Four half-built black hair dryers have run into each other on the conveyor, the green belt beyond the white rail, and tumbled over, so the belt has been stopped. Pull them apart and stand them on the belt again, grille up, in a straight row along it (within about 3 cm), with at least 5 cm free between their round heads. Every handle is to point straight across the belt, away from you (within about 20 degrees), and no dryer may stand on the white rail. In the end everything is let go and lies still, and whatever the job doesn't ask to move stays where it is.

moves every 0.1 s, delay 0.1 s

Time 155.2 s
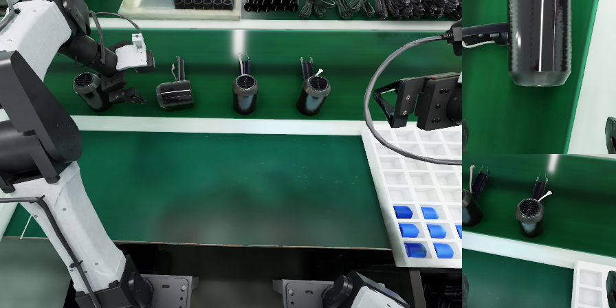C562 R569573318485561578598500519098 L437614361538587530518525405097

L507504501501505492500
L509504501500504495500
L507503500500503496500
L506504500500503497500
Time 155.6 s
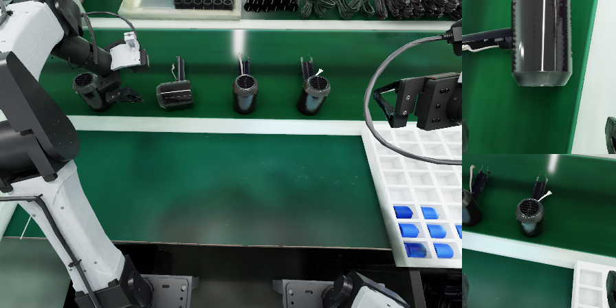C562 R569573318485561578598500519098 L437614361542586530517525405097

L506504500499503497500
L505504500499502497500
L504504500
L502501500
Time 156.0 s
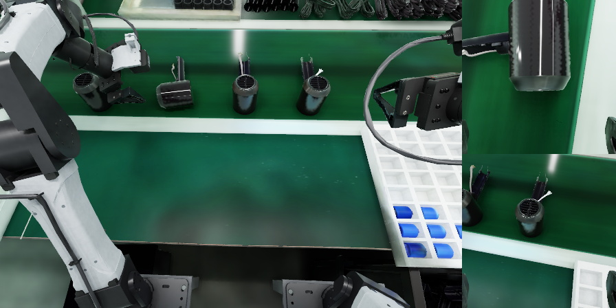C562 R569573318485561578598500519098 L438615361545585529516524404097

hold
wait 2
L505509503
L510518506
L515529507
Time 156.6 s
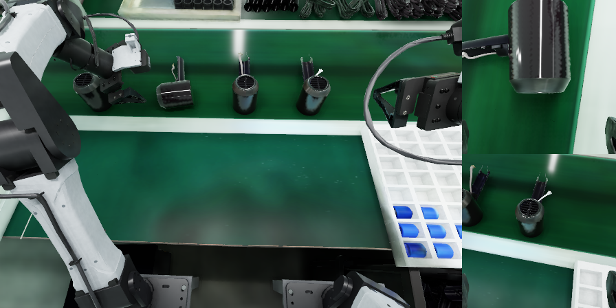C562 R569573318485561578598500519098 L438615362545584531515527405097

L522541504495498498500
L525544502493498498500
L523541501493497498500
L518535501495497499500
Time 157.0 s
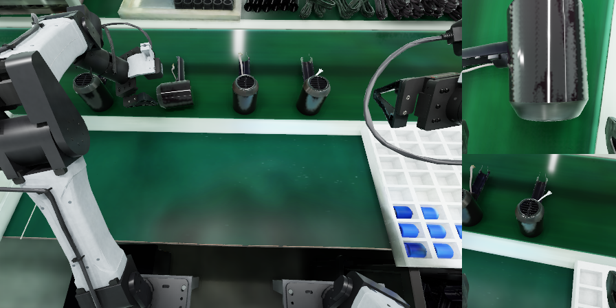C562 R569573318485561578598500519098 L445626366546583530514527405097

L515531500495496499500
L512528499495496499500
L511526498495497500500
L508520496495497500500
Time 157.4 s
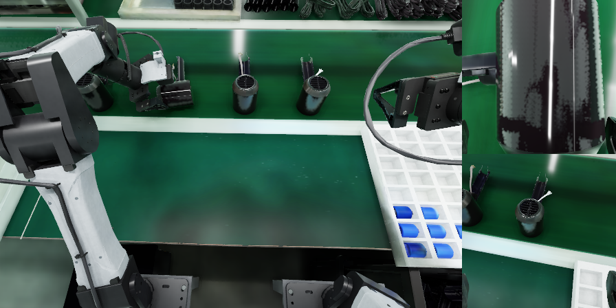C562 R569573318485561578598500519098 L448632368547583531516526405097

L505515495495498500500
L503512495496498501500
L502511495497498501500
L502510496497498501500
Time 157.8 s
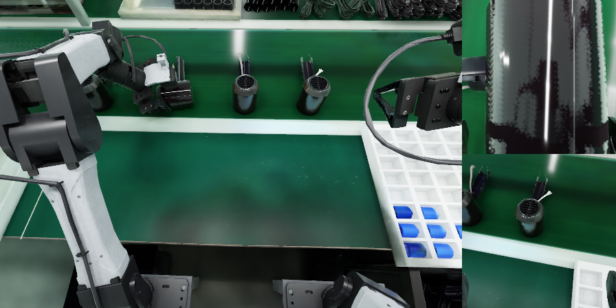C562 R569573318485561578598500519098 L449633368547583530516525405097

L502509495497498501500
L502507496497498501500
L501505497
L500502499499499501479
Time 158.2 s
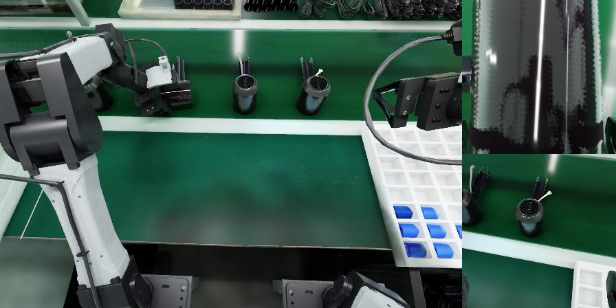C562 R569573318485561578598500519098 L450635367546584528517523404097

L499501500500500500479
L499499500500500500484
L500499500500500500494
L499499500500500500492
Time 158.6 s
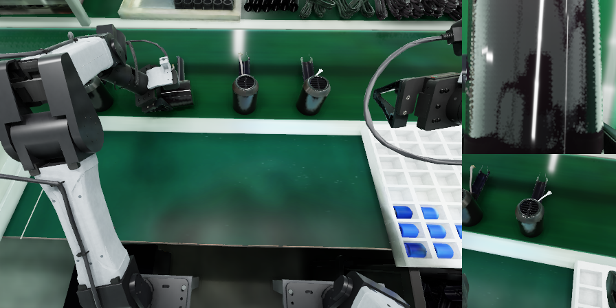C562 R569573318485561578598500519098 L450635367546584528518522404074

L499499500500500500492
L500499500500500500460
L500499500500500500460
L499485502501500500460
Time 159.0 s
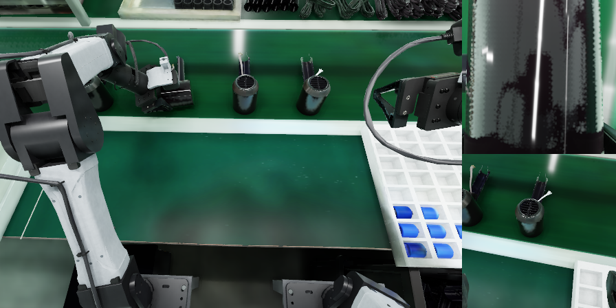C562 R569573318485561578598500519098 L450635367546584528518522404074

L499471503503500500490
L499458503503500500490
L499447503502500500490
L499451506504500500490
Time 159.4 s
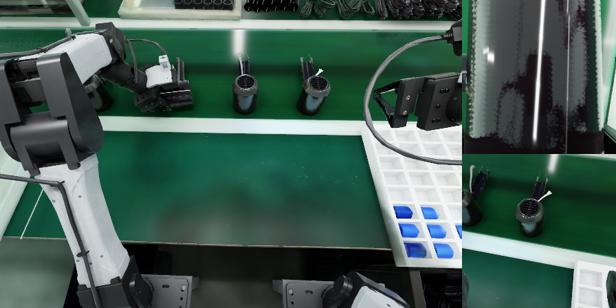C562 R569573318485561578598500519098 L450632364546586522518515403074

L499458513509500500490
L500467512509501500490
L500470509508501500490
L501470510508501500490
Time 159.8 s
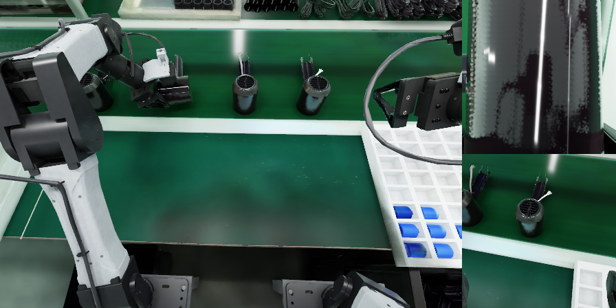C562 R569573318485561578598500519098 L450629364545586523518516403074

L501470509508501499490
L501472508507501499490
L502477505506501499490
L502482504505500499490
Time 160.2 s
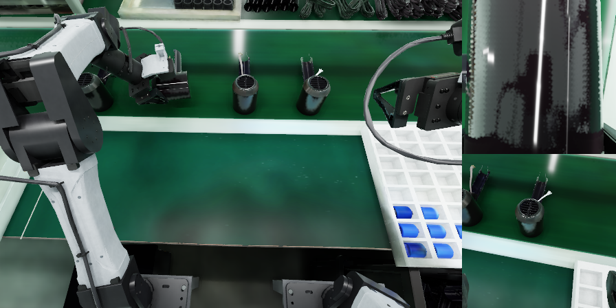C562 R569573318485561578598500519098 L449625366545586526518520404074

L502490502503500499490
L501498500
L501503499
L500504499
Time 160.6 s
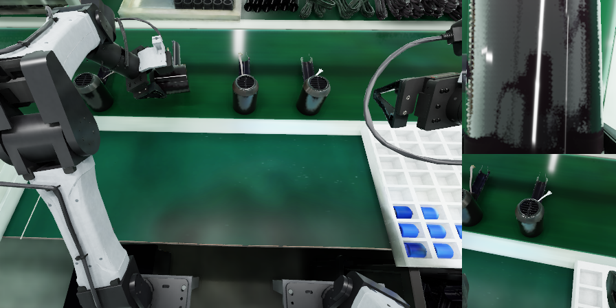C562 R569573318485561578598500519098 L450621367545584529518523404074

L500504499
L500504499
L500504499
L500504499
L500504499
L500504499
L500504499
L500504499
L500504498
L500503498499501504490
L499502499499501508490
L499500499499502515490
L498498500499503521490
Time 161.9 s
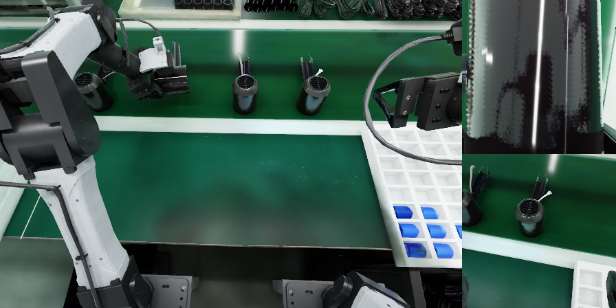C562 R569573318485561578598500519098 L450622367542586528516523404074

L496494500499503525490
L492489503501503529490
L488485506503503531490
L487483506503503532490
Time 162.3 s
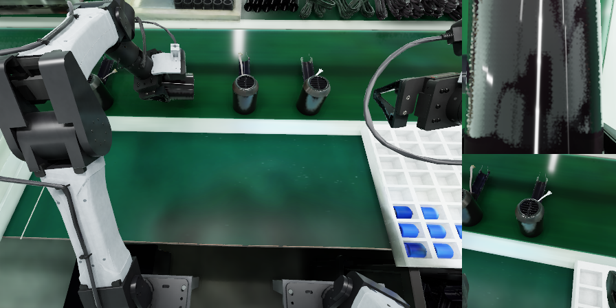C562 R569573318485561578598500519098 L452624365523595523507522403074

L485481505504503532490
L485479506504503533490
L484479505503503533490
L483476506504503534490
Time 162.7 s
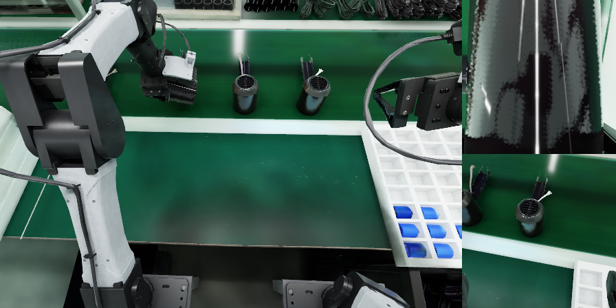C562 R569573318485561578598500519098 L452623365498598521496521402074

L483477507504503534490
L482479505503503534490
L482478505503503535490
L482480505502502535490
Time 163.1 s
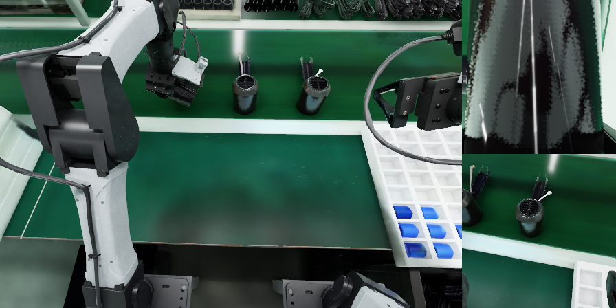C562 R569573318485561578598500519098 L452620365475594524485521403074

L482482505502502536490
L482485506502502536490
L482493504500502537490
L482498504499501537490
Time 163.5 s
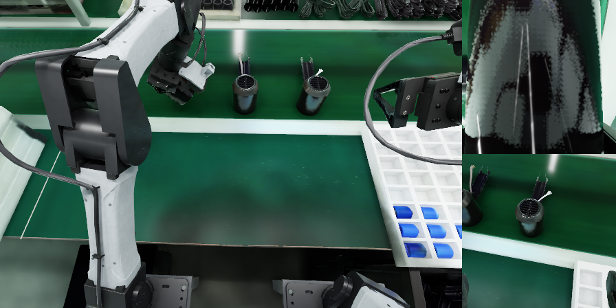C562 R569573318485561578598500519098 L451615365452583527476518404074

L483505503498501538490
L484508503498502538490
L484511502499502534490
L485512499498501530490
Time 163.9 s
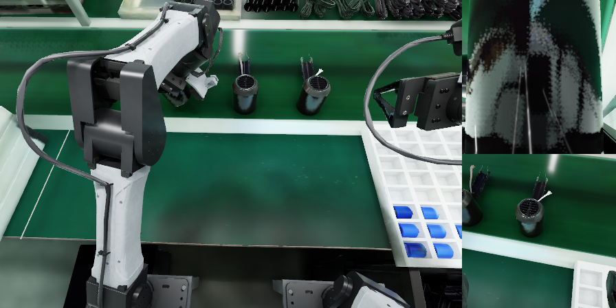C562 R569573318485561578598500519098 L451617367433568530470512405074

L485510498497500526490
L487506499497500522490
L489506499498500519490
L490507499498500517490
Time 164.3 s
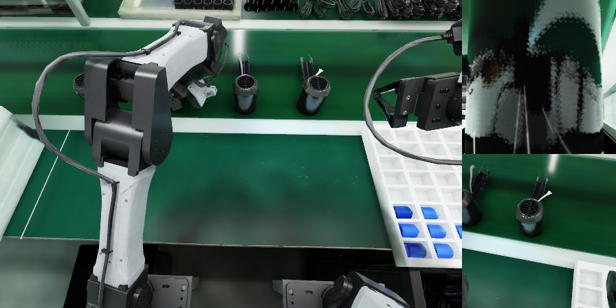C562 R569573318485561578598500519098 L449620367426560530468508406074

L491510499497500516490
L492511499497500515490
L493510499497500514490
L493506498497500513490
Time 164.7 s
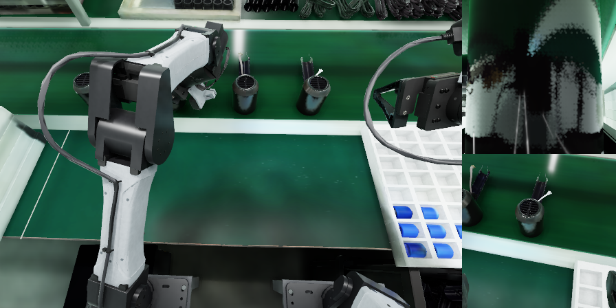C562 R569573318485561578598500519098 L449622367424558530468506406074

L493504498498500513490
L492503499498500512490
L492502499498500512490
L493501499498500512490
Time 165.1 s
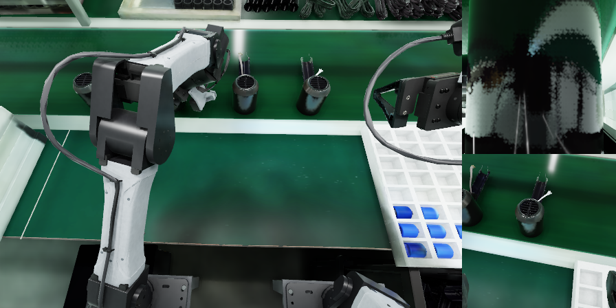C562 R569573318485561578598500519098 L448623367424557530468506406074

L493501499498500511490
L494499499499500509490
L495499499500499506490
L496499499500499504490
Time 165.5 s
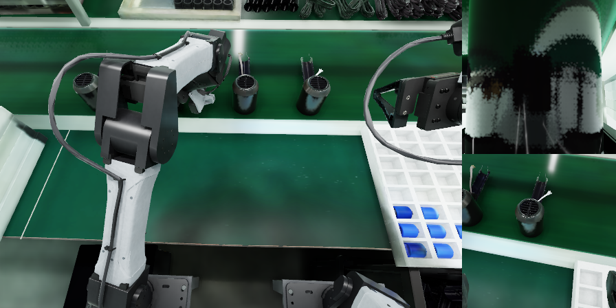C562 R569573318485561578598500519098 L448623367420552529467502406074

L497499500
L498499500
L498499500
hold
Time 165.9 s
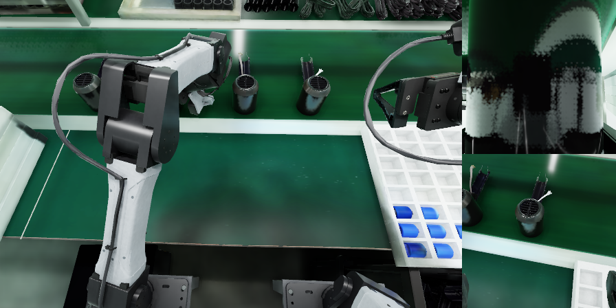C562 R569573318485561578598500519098 L447623366418550529467501406074

hold
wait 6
L501499501501500499525
L501498501501500499525
L501498501500500499521
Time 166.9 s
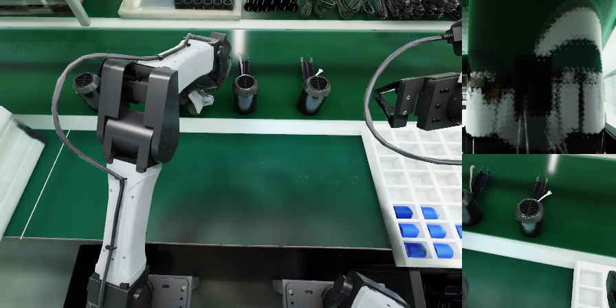C562 R569573318485561578598500519098 L447623367418549529467501406097

hold
L510493501501501498500
L518489500501502498500
L522488498
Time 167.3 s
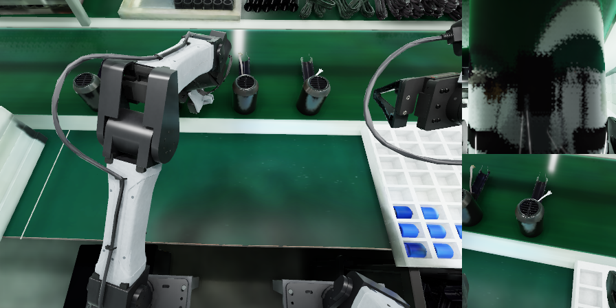C562 R569573318485561578598500519098 L447621366418549529467501405097

L526489496501502499500
L525483495504501493500
L523476496508500488500
L515484493509500482500
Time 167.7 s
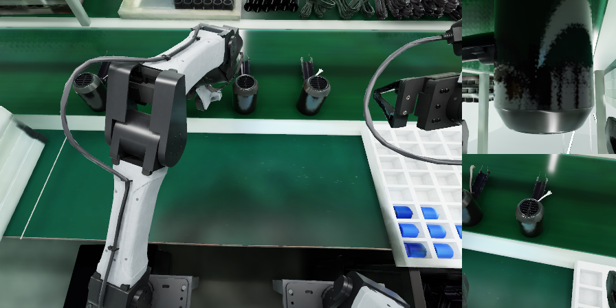C562 R569573318485561578598500519098 L454617365419551531466503406097

L511486490509500477500
L505483485510500475500
L501484482509500474500
L492484476508499473500
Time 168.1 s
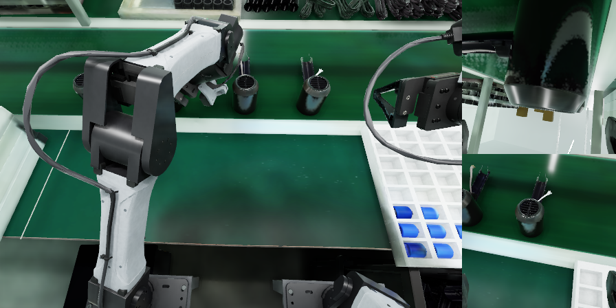C562 R569573318485561578598500519098 L457612362431562538468521408097

L482481472508498473500
L481476466509499472500
L485473463509501472500
L488472460509503472500
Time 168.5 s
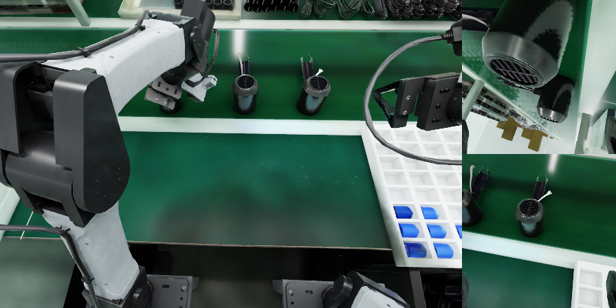C562 R569573318485561578598500519098 L449605353446572543479538410097

L489473459509504472500
L488475458509504473500
L490476459509505473500
L491476460510506473500
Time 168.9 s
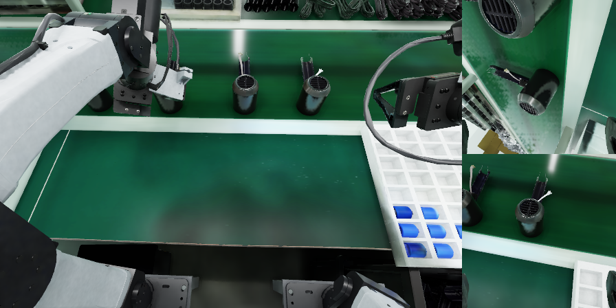C562 R569573318485561578598500519098 L441594339463577551494553415097

L493476460510507473500
L496477463510508473500
L499479466510508473500
L504485470509509473500
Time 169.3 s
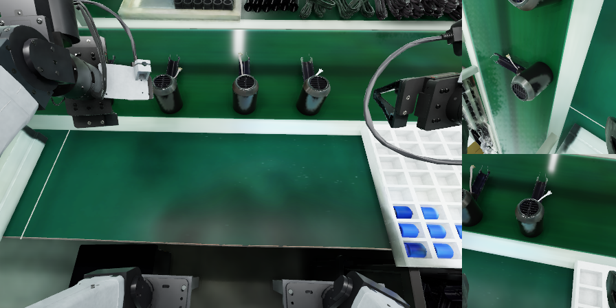C562 R569573318485561578598500519098 L433583327480576562510564424097

L509487475510510473500
L514490483510510473500
L518492489511510473500
L520487494511510473500
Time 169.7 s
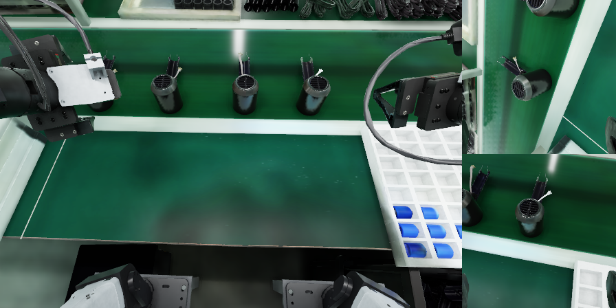C562 R569573318485561578598500519098 L430578321497571570524568431097

L520480497512509472500
L520481499510508479500
L519485499508507486500
L516487499506506492500
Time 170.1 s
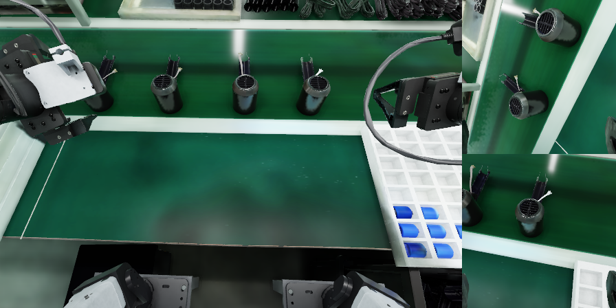C562 R569573318485561578598500519098 L432576321512566574535567434097

L511489499505505494500
L509490498505504496500
L508490498505504496500
L508492499504503497500
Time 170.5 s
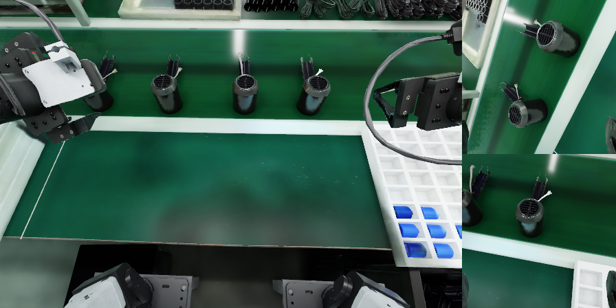C562 R569573318485561578598500519098 L434574321516564575536567435097

L505495500503502498500
L503499500
L501502500
L500503499
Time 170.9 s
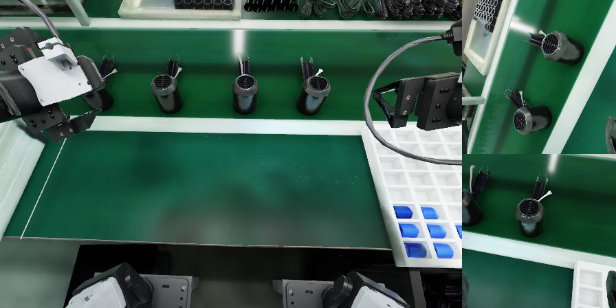C562 R569573318485561578598500519098 L435572321519561577536569437097

L500503499
L499504499
L499504499
L499504499
L499503500
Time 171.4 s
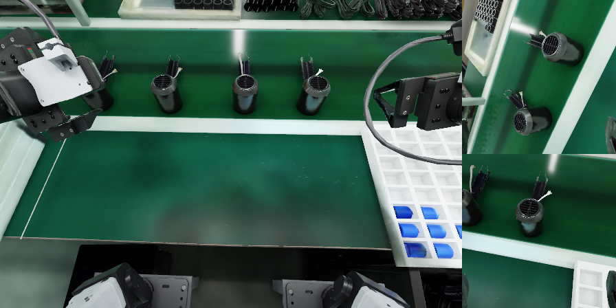C562 R569573318485561578598500519098 L435573321519561577536568437097

hold
hold
hold
hold
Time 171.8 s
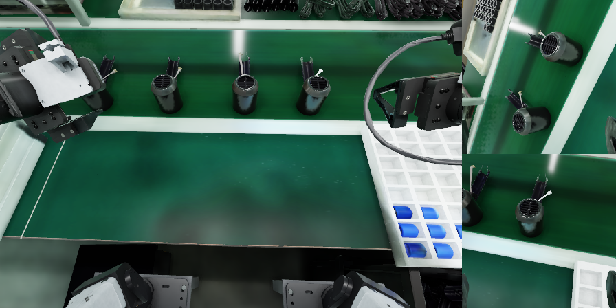C562 R569573318485561578598500519098 L435573321519561577536568437097

hold
hold
hold
hold
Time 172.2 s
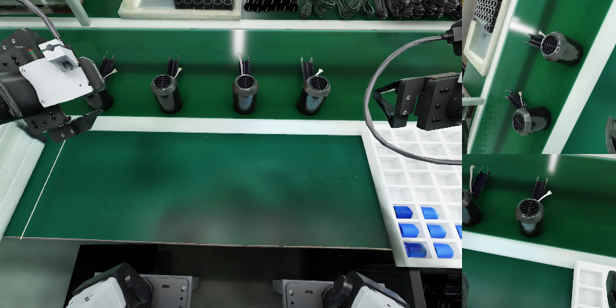C562 R569573318485561578598500519098 L435573321519561577536568437097

hold
hold
hold
hold
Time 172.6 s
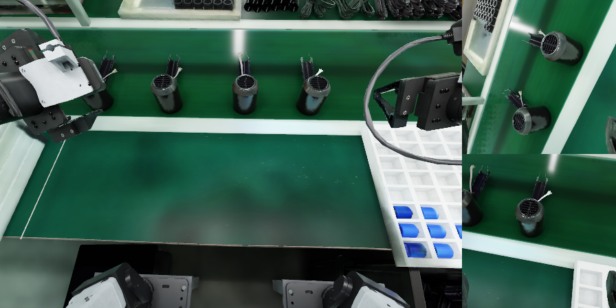C562 R569573318485561578598500519098 L435573321519561577536568437097

done
